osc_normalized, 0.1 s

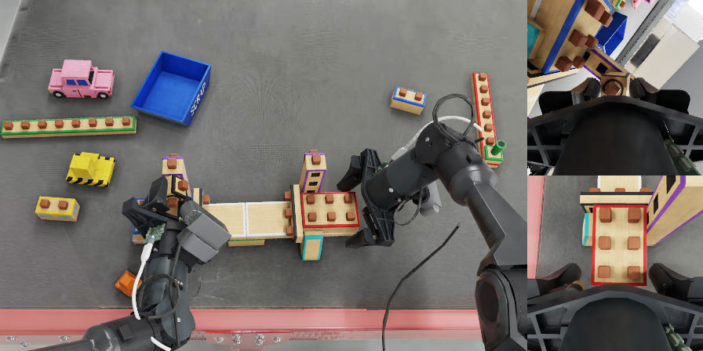R 325 -190 66, -3 43 -90, 100 2 -2, 84. L 326 100 142, 96 2 -28, 21 59 78, 35. Camera -6 -4 840, 46 -5 -88, -4 -100 3

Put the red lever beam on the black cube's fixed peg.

[0.009, -0.032, 0.006, -0.043, -0.015, 0.003, -0.98, 0.000, 0.000, 0.000, -0.065, -0.002, 0.017, 0.24]
